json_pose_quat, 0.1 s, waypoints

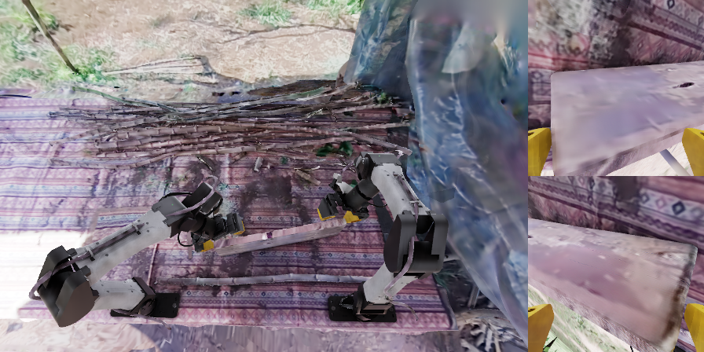R 248 -247 123, -26 46 -85, 13 -85 -51, 94. L 179 92 115, 0 -46 -89, 32 -84 44, 94. Camera -95 -19 957, 51 0 -86, 2 -100 1
{"right": {"position": [0.248, -0.247, 0.123], "rotation": [0.254, -0.956, -0.098, 0.111], "gripper": 0.094}, "left": {"position": [0.179, 0.092, 0.115], "rotation": [0.234, 0.959, 0.155, -0.039], "gripper": 0.094}}

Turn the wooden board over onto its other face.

{"right": {"position": [0.281, -0.200, 0.141], "rotation": [0.345, -0.928, -0.096, 0.099]}, "left": {"position": [0.201, 0.066, 0.145], "rotation": [0.318, 0.940, 0.102, -0.067]}}
